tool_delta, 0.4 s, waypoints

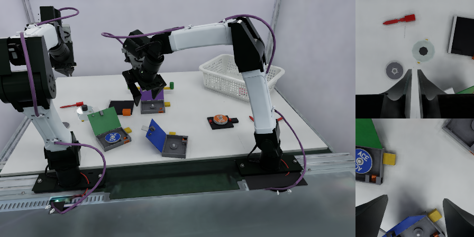R -118 468 819, -37 84 41, 76 2 65, 75. L -393 390 873, -16 64 75, 98 0 21, 12. Camera 607, 0 56 83, 100 0 0

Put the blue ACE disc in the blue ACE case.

R482375574510506483501 L501500500500501500500
